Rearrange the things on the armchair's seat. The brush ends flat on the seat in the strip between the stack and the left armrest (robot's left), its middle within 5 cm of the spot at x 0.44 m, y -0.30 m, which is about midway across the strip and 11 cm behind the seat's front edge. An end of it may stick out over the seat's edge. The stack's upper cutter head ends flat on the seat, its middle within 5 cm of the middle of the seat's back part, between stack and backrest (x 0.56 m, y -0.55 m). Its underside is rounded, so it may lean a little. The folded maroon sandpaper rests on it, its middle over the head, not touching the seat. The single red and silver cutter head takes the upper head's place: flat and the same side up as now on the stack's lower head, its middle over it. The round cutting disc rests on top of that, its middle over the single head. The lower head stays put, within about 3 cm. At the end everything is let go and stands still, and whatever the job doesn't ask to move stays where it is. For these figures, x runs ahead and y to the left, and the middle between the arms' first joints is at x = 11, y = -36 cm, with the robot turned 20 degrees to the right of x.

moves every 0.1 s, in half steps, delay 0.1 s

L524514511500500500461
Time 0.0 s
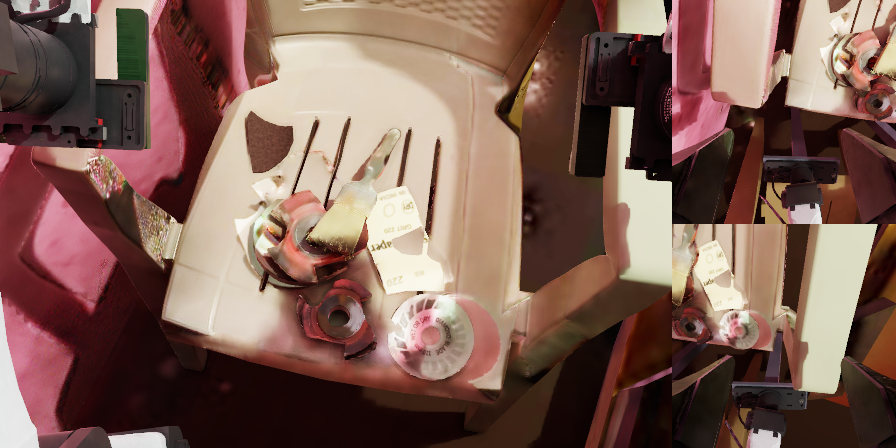C568 R562624312502588548600500494087 L449624320501588548600501495087

L548528524500500500461
L565538531500500500477
L566538537504494499500
L561536542506490501500
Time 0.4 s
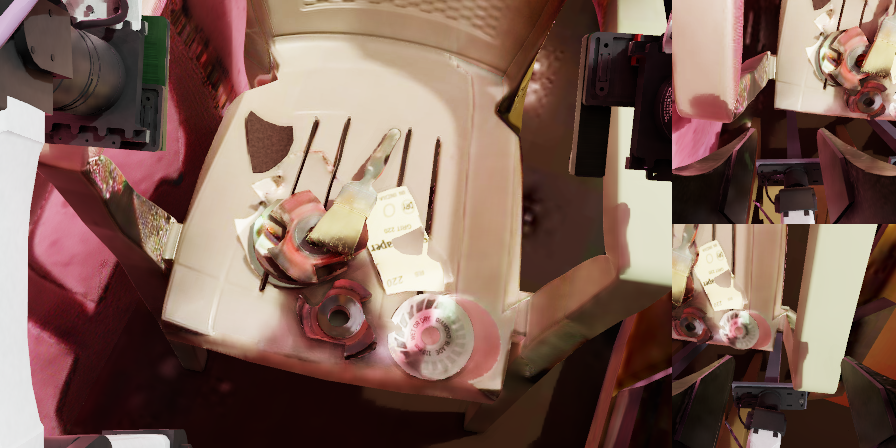C568 R562624312502588548600500494087 L459630322505589545599500489048

L559536544506488501500
L559538546506488501500
L559540548506486501500
L559542546504488501500
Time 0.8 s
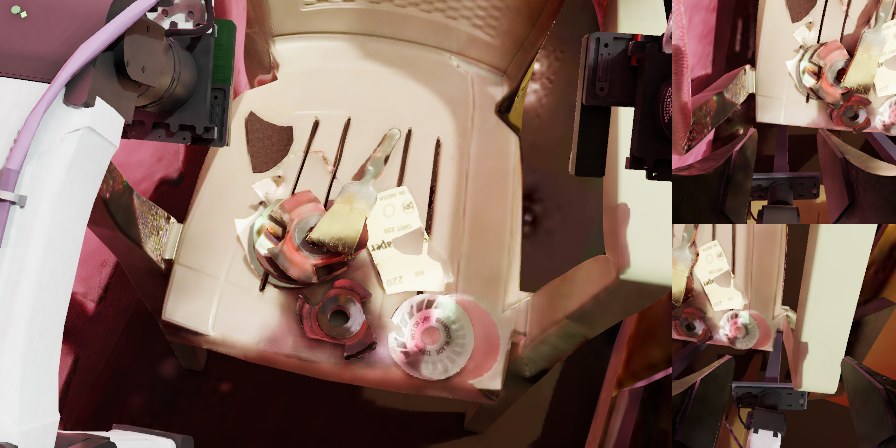C568 R562624312502588548600500494087 L469635327505589546599500489048

L561542546506488501500
L561546544506488501500
L561546542504488501500
L560548540498498502500
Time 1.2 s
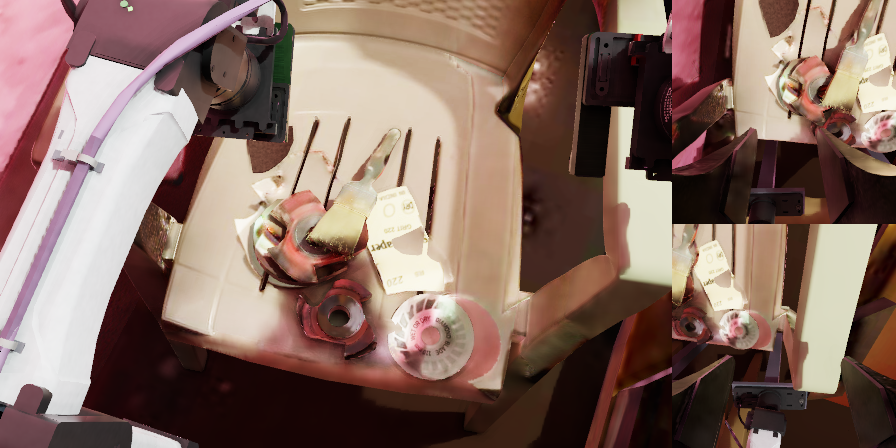C568 R562624312502588548600500494087 L480643332504589546599501490048

L560552540492506503500
L549542533492508503500
L553538533490514503500
L561530532488522504500
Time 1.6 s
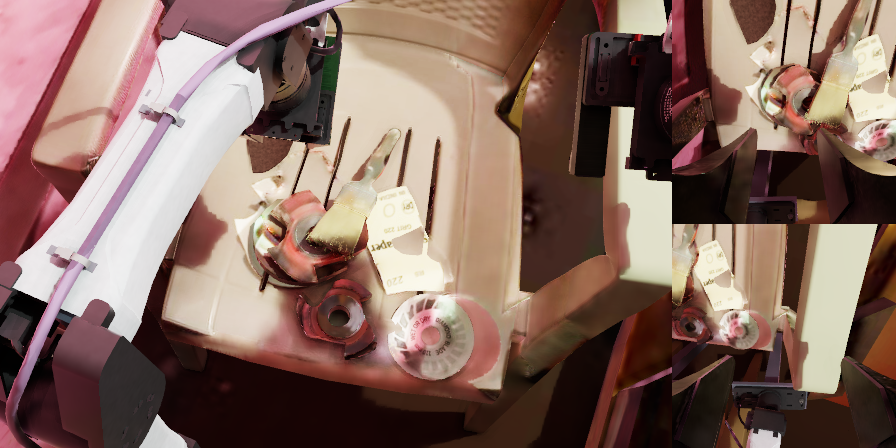C568 R562624312502588548600500494087 L488654336503592538599503486048

L554522527490522501500
L555534516484526504500
L554544509479530505500
L545534506480528505500
